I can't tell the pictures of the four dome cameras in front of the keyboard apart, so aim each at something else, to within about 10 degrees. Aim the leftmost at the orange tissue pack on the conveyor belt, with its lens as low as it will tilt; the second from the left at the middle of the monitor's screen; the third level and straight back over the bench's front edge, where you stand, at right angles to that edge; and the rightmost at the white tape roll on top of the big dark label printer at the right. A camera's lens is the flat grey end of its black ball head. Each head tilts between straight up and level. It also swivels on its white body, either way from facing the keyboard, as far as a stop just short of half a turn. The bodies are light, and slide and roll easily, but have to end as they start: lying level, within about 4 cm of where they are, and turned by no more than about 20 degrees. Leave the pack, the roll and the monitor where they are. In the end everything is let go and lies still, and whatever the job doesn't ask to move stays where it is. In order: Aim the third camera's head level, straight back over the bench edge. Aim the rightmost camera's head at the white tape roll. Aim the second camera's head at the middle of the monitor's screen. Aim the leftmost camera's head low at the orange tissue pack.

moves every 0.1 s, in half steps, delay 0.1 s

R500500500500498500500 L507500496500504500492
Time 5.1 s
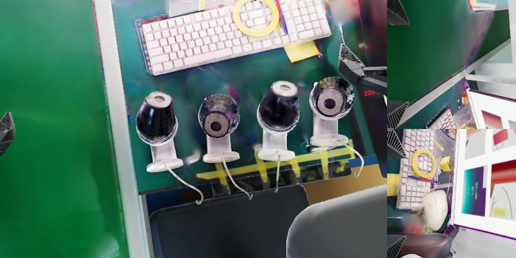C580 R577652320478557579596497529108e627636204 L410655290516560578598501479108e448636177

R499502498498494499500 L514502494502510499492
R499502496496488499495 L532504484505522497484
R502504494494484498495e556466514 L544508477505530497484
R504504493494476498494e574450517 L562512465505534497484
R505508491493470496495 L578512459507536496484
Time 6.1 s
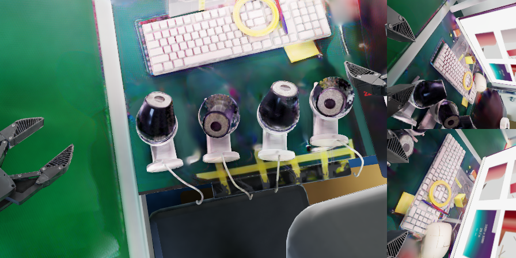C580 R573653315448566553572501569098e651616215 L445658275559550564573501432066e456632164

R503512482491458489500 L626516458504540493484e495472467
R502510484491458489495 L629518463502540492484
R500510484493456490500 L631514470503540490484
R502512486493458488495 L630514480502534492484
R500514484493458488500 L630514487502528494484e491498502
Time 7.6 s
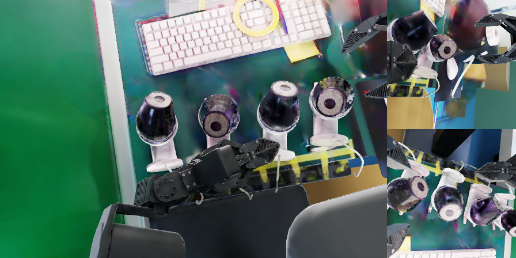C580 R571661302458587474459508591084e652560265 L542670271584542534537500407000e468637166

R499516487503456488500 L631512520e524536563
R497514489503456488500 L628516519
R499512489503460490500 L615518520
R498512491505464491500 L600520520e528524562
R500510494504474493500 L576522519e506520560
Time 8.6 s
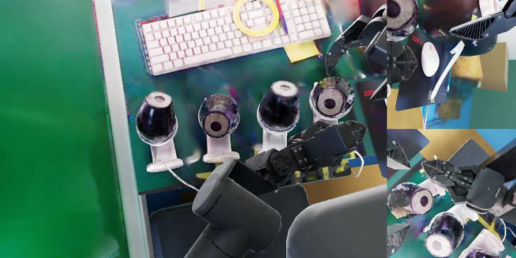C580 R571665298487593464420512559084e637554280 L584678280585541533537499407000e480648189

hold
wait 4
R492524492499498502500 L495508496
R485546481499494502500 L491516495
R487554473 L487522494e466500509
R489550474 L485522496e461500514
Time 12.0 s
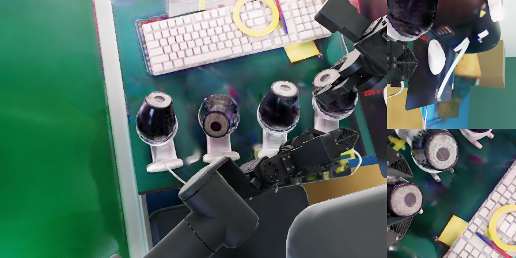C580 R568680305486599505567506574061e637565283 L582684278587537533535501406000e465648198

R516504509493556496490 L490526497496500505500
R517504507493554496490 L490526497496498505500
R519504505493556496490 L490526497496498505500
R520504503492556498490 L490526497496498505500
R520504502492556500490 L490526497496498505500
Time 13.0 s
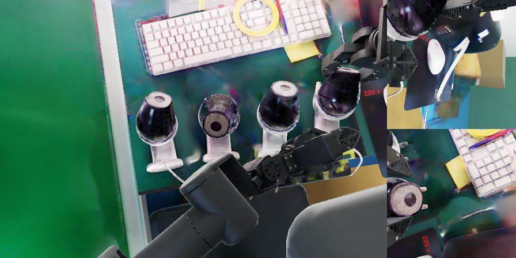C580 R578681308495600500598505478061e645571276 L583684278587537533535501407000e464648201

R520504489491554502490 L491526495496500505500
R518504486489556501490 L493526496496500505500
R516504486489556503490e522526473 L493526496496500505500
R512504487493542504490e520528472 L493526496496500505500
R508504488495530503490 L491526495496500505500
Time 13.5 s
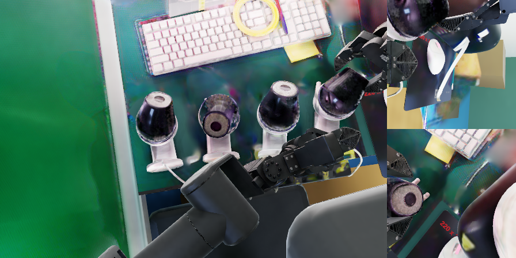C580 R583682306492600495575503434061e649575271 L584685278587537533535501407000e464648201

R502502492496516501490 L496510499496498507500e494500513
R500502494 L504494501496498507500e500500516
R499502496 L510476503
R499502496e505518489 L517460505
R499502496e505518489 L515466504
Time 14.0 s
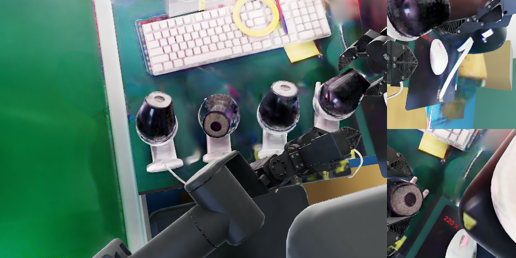C580 R584682306491599494568502426061e651577269 L584683278585542533536500407000e464648203

R499502496 L508482502
L502496501
L502496501
L502496501
L502496501
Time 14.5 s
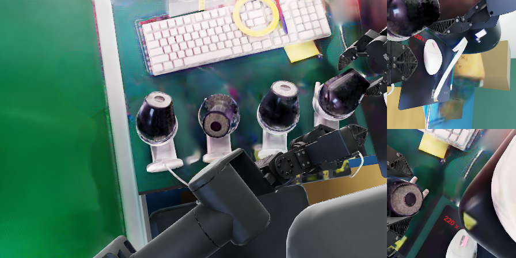C580 R584682306491599494568502426061e651579268 L585681279585541533536500407000e465648204

L502496501
hold
hold
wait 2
L485514500
L471526498
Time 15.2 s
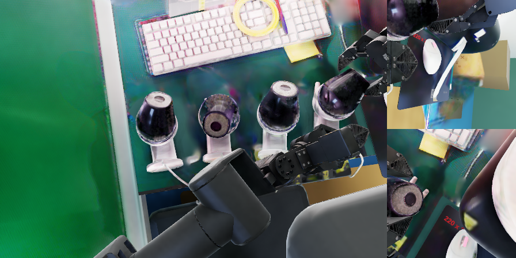C580 R584682305491599494568502426061e651580268 L586680279585540533536501407000e465648204

L466546495
L474552491
R501498498508498494490e504514493 L485536494
R499494498516498488490e502518494 L489526495
R497496495510500493490 L496504499
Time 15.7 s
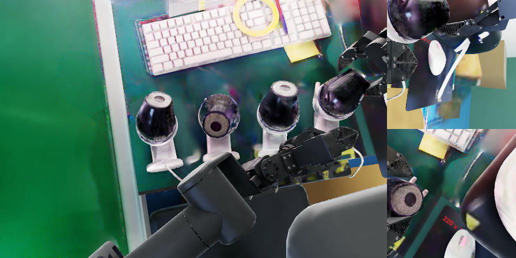C580 R584682305494600498569502427061e651581267 L582684278586538533536501407000e462648203

R497498497 L506482502
L511470505
L517460507
L510478503
L504492499
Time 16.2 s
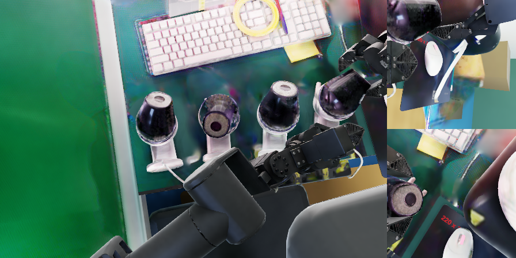C580 R584681305496600501569503427061e651582267 L584679279585541533536500407000e464648204

hold
hold
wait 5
R500500500499500502518
R500500500500500500518 L498500499
R501498502500500500514 L496500499
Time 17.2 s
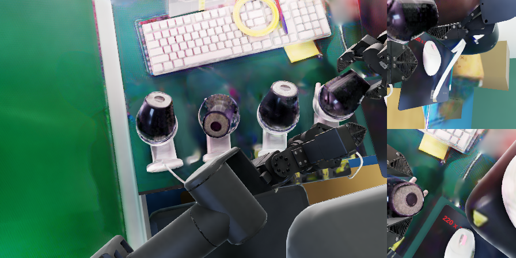C580 R583681305496600500569503427067e652582267 L584679279585541533536500407000e464648204

R501496502500500500506 L494500498
R501492502 L490500497
R501488502 L488500497
R499482502e507508490 L486500498501498498500
R501480502e508508488 L484498500
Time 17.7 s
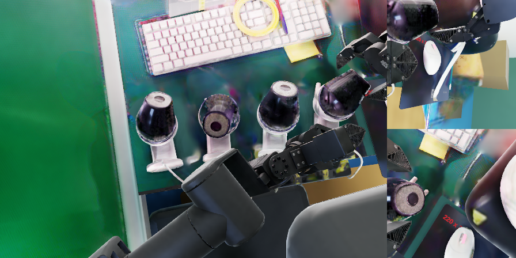C580 R584680305496600500569503428077e652582267 L583678278585540533536501407000e463648204

R500478500499496502500 L482498499498496499500e480496498
R500474500500490500500 L479496500e480494498
R501468504502482501500 L480498498
R501464504502474501500 L480498497500498500500
R500462506502462501500 L480498497
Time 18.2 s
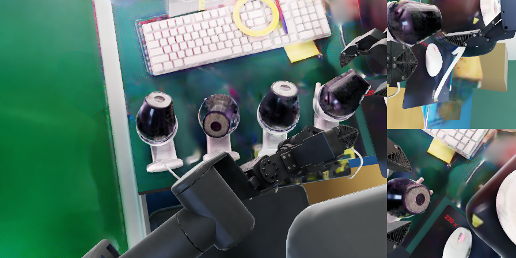C580 R583673304496600499576502435077e653581264 L579677278585540534538500407000e459647202

R500462508504454501500 L480496498500496500500
R497464510504446501500 L479496500
R494466507504438501500 L480498498
R487468509504434501500 L480498498500496500500
R481472507504432501500 L480498498
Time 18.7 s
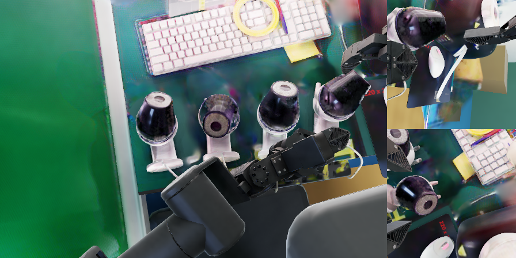C580 R582665303496600498598504481077e654578264 L574676277584540536539500408000e455646199

R476476506504432501500 L480500498
R472480505502432501500 L477500500500496500500
R468486503502432501500 L478500498
R466488503501432502500 L480500497
R466492501501430502504e450480552 L480500498500496500500
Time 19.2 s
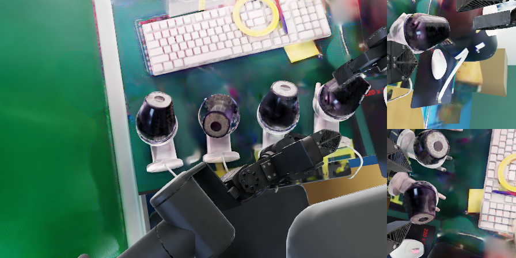C580 R575661302496600496590505544077e646576275 L570676276584540538541500409000e452644197

R466494503502430501500e446480551 L480500498
R468494502502430499500 L480502498
R465496500501432502500 L477504500500496500500
R463498498499432502500 L478504498
R462500496499432502500e450498532 L480504497
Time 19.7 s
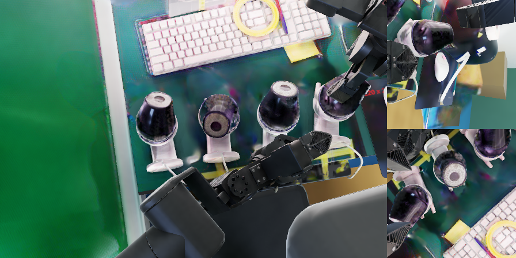C580 R567660302498600495544505589080e633575286 L565676275583540539543500410000e448642194

R460500495499430504500e462474523 L480502498502496501500
R464496496502422501500 L480504498
R460494495500412500500e476430510 L480506497500496500500
R457494492500402500500e476408506 L477506500
R460494489501392498500e474398503 L478506498
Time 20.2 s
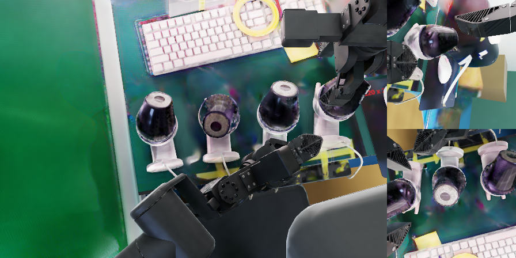C580 R558662302497600494499506600080e625571291 L561677274582539542545500411000e445640191

R470498481500386494500e471404500 L478504498500496500500
R481504478499390489500e469422500 L480504498e495492482
R490512485501404490500e468444502 L480506497
R493514494500428494500 L482506499
R487512503501436496500 L482506499500498500500
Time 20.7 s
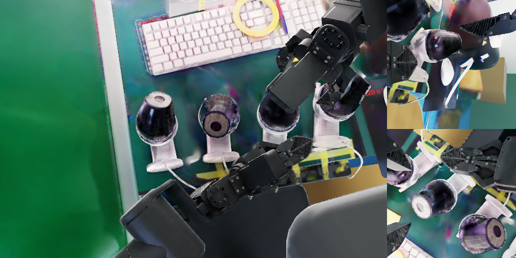C580 R548663298503600494425506565080e619555291 L557678273581539543547500412000e443638188

R486512504501446498500 L484504498
R487510503501452498500 L486506498500496500500
R488508505501462498500 L487506501
R491506504501470498500 L490506499
R495504505500480500500 L491504502
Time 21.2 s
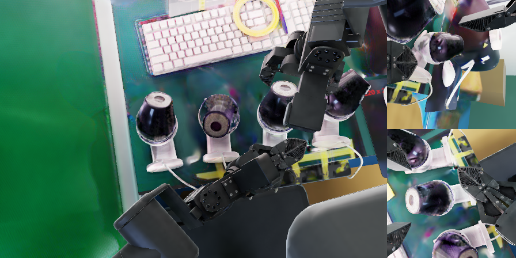C580 R544665298507600496403507525080e614552293 L554678273581538544548500412000e441636186

R497502503500488500500 L493502502
R501502504 L494502500
L496502501
L496502501
L497502503
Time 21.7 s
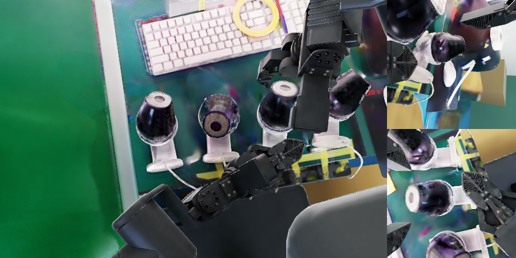C580 R544666298507600497402507517080e612553293 L553679273581539544548500412000e441636186

hold
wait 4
R502522499501506496500 L498506499
R506546500500512494500 L495512496
R507556496499510496500 L493516496
R507554496499508498500 L493516496498498501500
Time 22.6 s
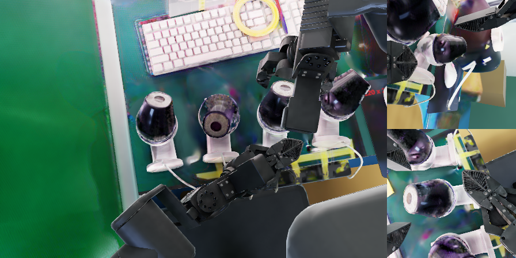C580 R545671299509600497403509522080e610555295 L552680273581538545548501412000e441636186

R505542495 L495512496
R505530497 L497510497
R502514499500500500492 L495514496
R501504498500500500492 L493520494
R498500499500500500484 L490528493
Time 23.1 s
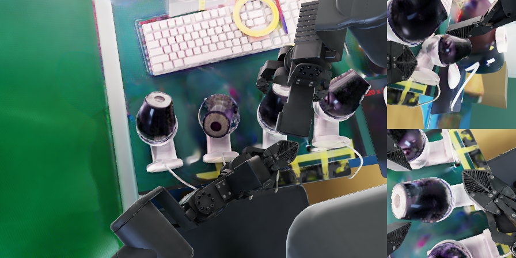C580 R546679298510599496404511524078e608560296 L551683272580539545549500413000e440636185

R498500499500500500484 L490530493
R500500500501510498484 L491524493
R504498499502522499484 L491524493
R508498494503538497484 L491524493496500505500
R511498491503548497492 L491524493496500505500
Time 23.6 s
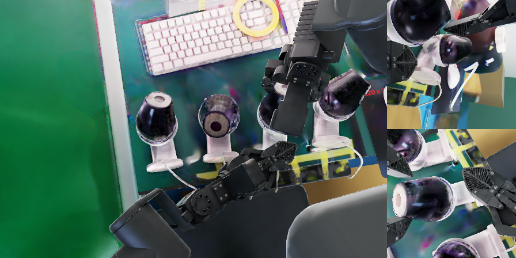C580 R547679299511599496408512536061e608561297 L551684272581536546549500413000e440635185

R509498490503550497492 L491524493496500505500
R507498490502552499492 L491522493496500505500
R506498487502552499490 L491522493496500505500
R506498487502550499490 L491524493496500505500
R504498487502550499490 L491524493496500505500
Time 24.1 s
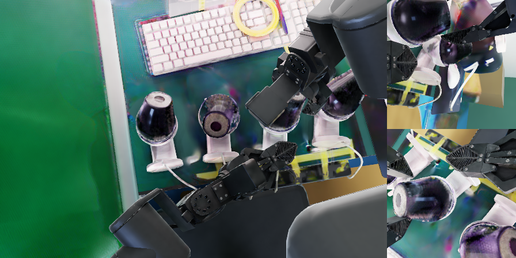C580 R550679297512599494436513575061e609568297 L551684272581536546549500413000e440635185

R502498486502552499490 L491522493496500505500
R498498485504552499490e494564500 L491522493496500505500
R497498482504552499490e490574497 L491524493496500505500
R494498484502550499490 L491524493496500505500
R492500483502552501490 L491522493496500505500
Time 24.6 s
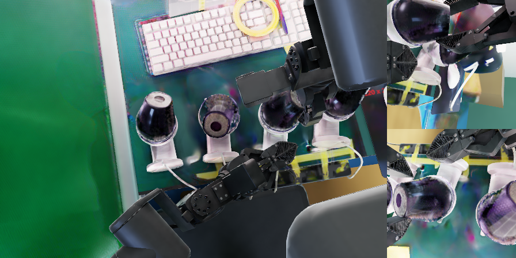C580 R552678294511599493477509597061e609581297 L551684272581536546549500413000e440635185

R494500484502558499490 L491522493496500505500
R493498481503564497490e492456506 L491524493496500505500
R495498482505570497490e498438506 L491524493496500505500
R500500500500500500490 L500500500500500500500
R500500500500500500490
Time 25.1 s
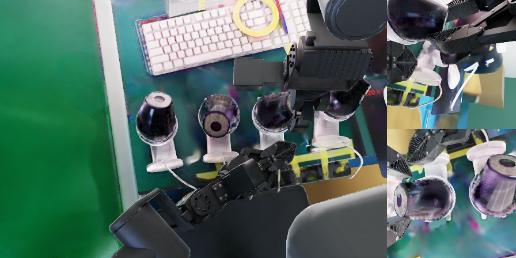C580 R550678291507599492507507600061e608581297 L551684272581536546549501413000e440635185

R495498495
R499500498
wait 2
L493518496497500503500
L488534492496502505500
R501500498500504500490 L490530493496502505500
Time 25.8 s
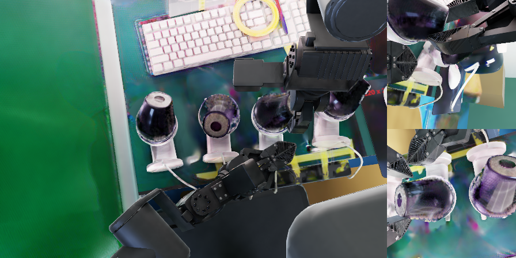C580 R549678290507599492507507599060e608580297 L551684272581536546549501413000e440635185

R499500496500508500490e493462504 L489528495496500505500
R499500496501514498490e490454506 L489528495494500507500
R501498496503516497490 L490528493494500507500
R500498494502522499490 L489528495496500507500
R498500491501526498490 L489528495496500507500
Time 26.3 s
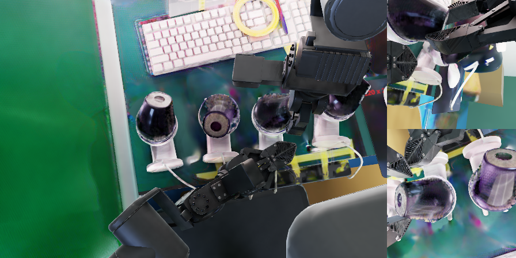C580 R549678289507599492518506598060e607574298 L551684272582536545548500412000e440636185

R498500491501532496490 L489528495496500505500
R497498489501536496490 L489528495496500505500
R497500489503540497490 L489528495496500507500
R496500486503544497490 L490528493494498507500
R494500486503548497490 L489528495494498507500
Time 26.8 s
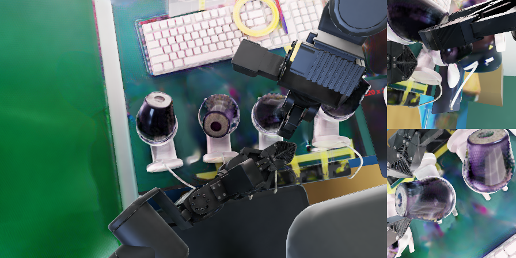C580 R548678287507599492549504587060e609573297 L551684272582535545548501412000e440636185

R492500485503552497490 L489528495496500507500
R489500487504554495490e514500496 L488528492496500507500
R487500486502554494490e511504497 L488528492496500507500
R487500488504554495490 L490528493496500505500
R487500488503556497490 L490528493496500505500
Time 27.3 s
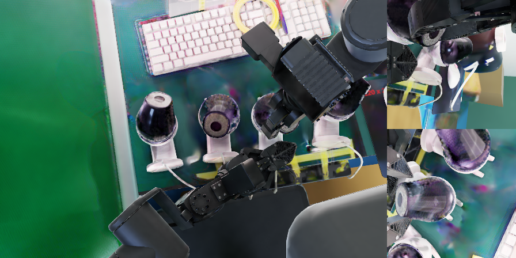C580 R546678284507599492584499554060e612574296 L551684272582535545548501412000e440636185

R486500490503552497490 L488528492494500507500
R488500492501546496490 L487528494494500507500
R491506487501534496490 L496508493496500507500
R495510482501526498490e505536495 L505490491496500507500
R500518477499514498490e506540493 L492482471
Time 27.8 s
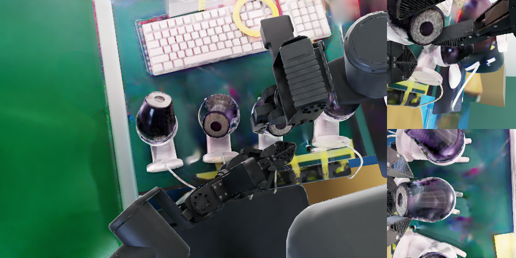C580 R542678282506599492599495516060e614578296 L551685272581538545549500413000e439635185

R504528472 L482472451
R507532475 L466482449
R508534479 L456490457
R508530486 L466498474
R507526491 L483500487e492484485
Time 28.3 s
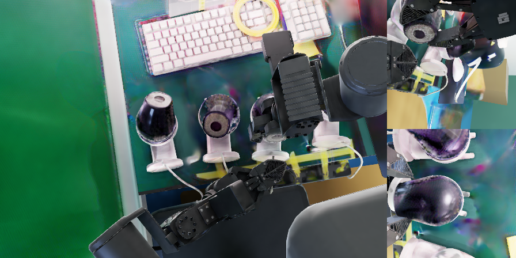C580 R542684278506599491599495513060e614585295 L543681262580540544548500412000e432627180

R505516495 L495496496e501496490
R505508497e505512497
R506508500e505512495 L502496501
R504506499 L502496501
R504506499 L502496501
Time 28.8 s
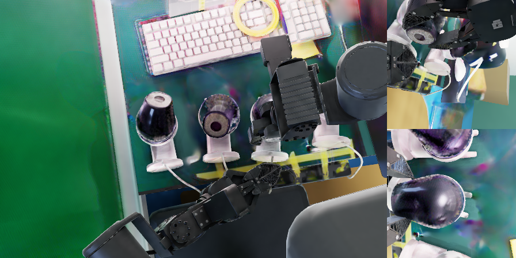C580 R542686277506599491599495513059e614587295 L542681261580540544548500413000e431625178

R504506499
R506506500
R506506500
R504506499
R504506499
R506506500
R506506500
R504506499
R508506500500494500490
R513506499498486499490 L498500499
R510506501498490499520 L496498499
R506506500499498498520 L494500500
R506498500501500498516 L490500499
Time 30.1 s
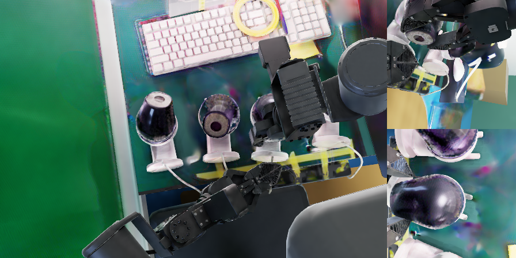C580 R543686277506599491598496520066e615586294 L542680261580539545548500413000e430625178

R504494499501500498507 L487500496
R504486501 L485498496
R503480503 L484498498
R501470504502498501500 L484498500
R503462503502496501500 L482498497
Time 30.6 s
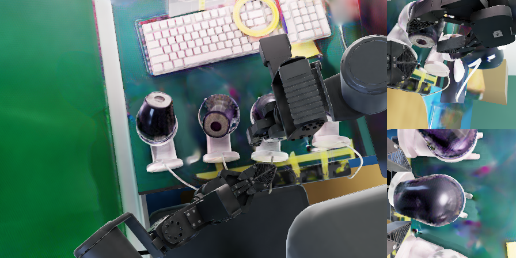C580 R543684277506599491598496520078e615584295 L539680261581539544548500412000e428623178

R503456505508484500500 L482498497
R500456506516474502500 L482498499
R498454506521460508500 L481498501
R498454506524450511500 L481498501
R494456507525442515500 L481498501
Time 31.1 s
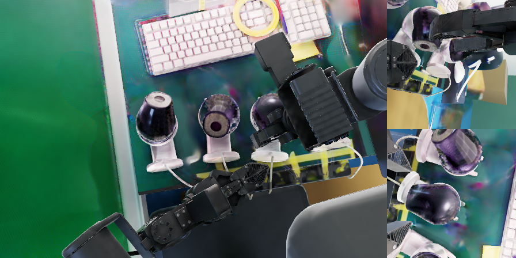C580 R543673279501600505590497544078e618577294 L535678261581539544548500412000e425619179

R490460507526438518500e524448490 L481498503
R482466512524438519500e525452486 L482500505
R475470514519438520500 L484500506
R468480518515440521500 L484502506
R464486517511440522500 L483504508
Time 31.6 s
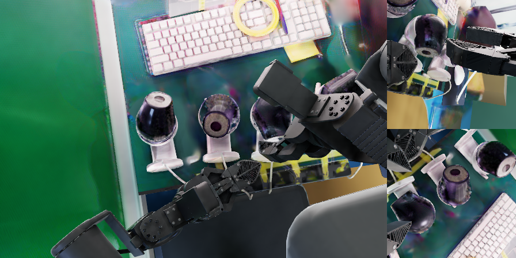C580 R536664280474595517550498586078e624568291 L531677262581539545548500413000e423617180

R464492519507440521500 L483504510
R463496521505440518500 L485504510
R462500518502440515505 L486504513
R462500518501442513505 L486504513
R462502518500442508500 L486504515
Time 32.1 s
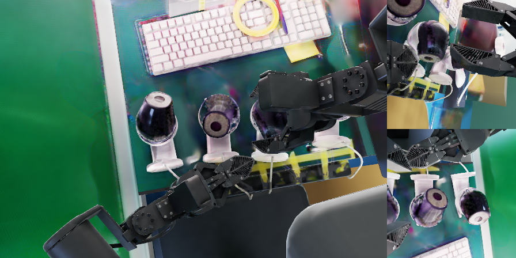C580 R525663283452588497493499600080e628566289 L528678265581539544548500412000e422616181

R461506514498440508500 L487506515
R460510516497440503500 L487504515
R464514517498440499500 L489504516
R467512516500438500500 L489504516e505506497
R471512513501438498500 L489504516
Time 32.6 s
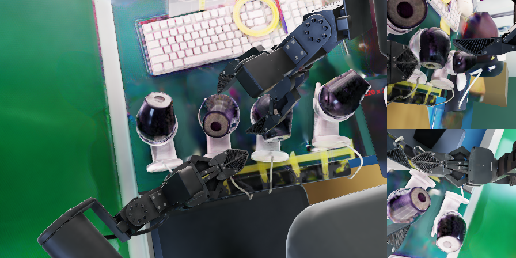C580 R516664286459586468438500579082e617566294 L525678268581539544548500412000e421616182

R478510511501442496500 L490504514
R481508507503446497500 L491504510
R488506505502456499500 L493504510
R491504502502464501500 L493504509
R494504500502476501500 L496502505
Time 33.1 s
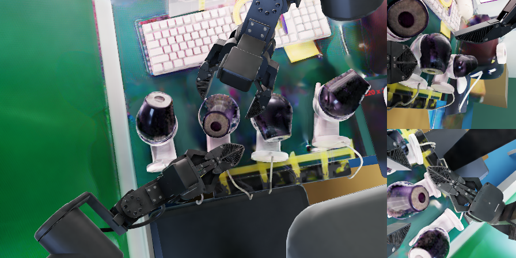C580 R513666288482587455408502539082e601568299 L524679271581539544548500412000e422617182

R494502498502486501500 L497502503
R495500496
R495500496
R496500499
R496500499
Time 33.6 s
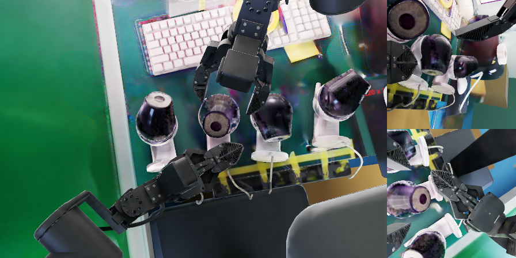C580 R513666288487588455405502531082e597569299 L523679271580540544548500412000e422618182

R495500496
R497500497
hold
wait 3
R497520489 L498506499
R496540476498500501500 L497512497
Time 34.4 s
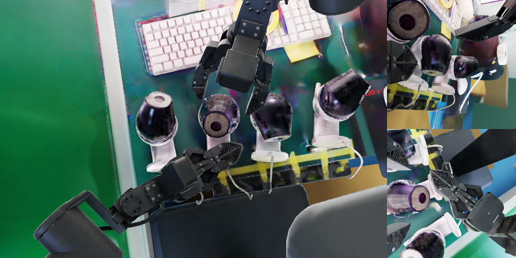C580 R512667288486588454405501531082e596570300 L523679271580539544548500412000e422618182

R498550470 L497516495
R496548470 L498516493501498498500
R496536478 L500512494
R498526485 L500512494
R500512494500500500492e506516500 L498514493
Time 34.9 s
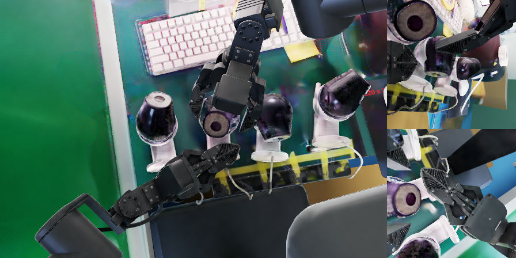C580 R511677282485587453405501531082e594575300 L522682271580538546549500413000e423619182

R501504498500500500492e509514498 L496520493
R498498499499502502484 L494528490
R500500500499500502484 L493530490
R497500503500512500484 L493528490
R493498504501522498484 L493526490495500505500
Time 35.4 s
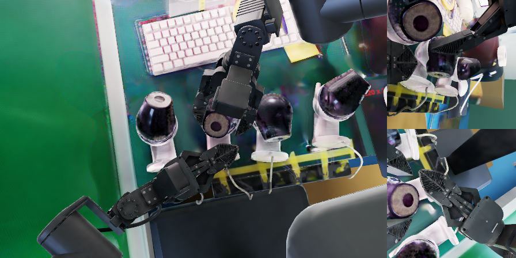C580 R511678281484587453405500533065e595577300 L522684271581535546549501413000e425620181

R490496506499536498484 L493526490494500507500
R488494507499548498484 L493526490494500507500
R489494509499552498492 L493524490495500505500
R491496510499550496492 L493524490495500505500
R491496510499548496492 L493526490496500505500
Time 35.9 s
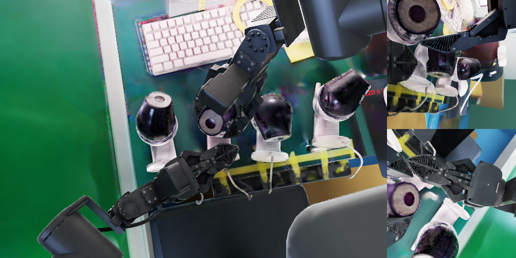C580 R508678283470587461426504567061e601576299 L522684271581536546549501413000e425620181

R491494510499548498490 L493524490496500505500
R491494510498546499490 L493524488495500505500
R491494510498544499490 L493524490495500505500
R493496510499542498490 L493524490495500505500
R493496510499542498490 L494524490495500505500
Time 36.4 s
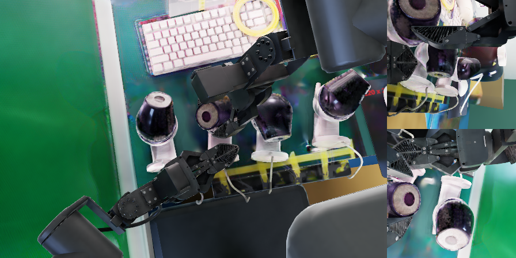C580 R506678287459588477462507592061e605578298 L522684271581535546549501413000e425620181

R493496510498542499490 L494524490495500505500
R493496510498540499490 L494524490495500505500
R495496509496538499490 L493524488495500505500
R495496509496538499490 L493524488495500505500
R497496512496540499490 L495524488495500505500
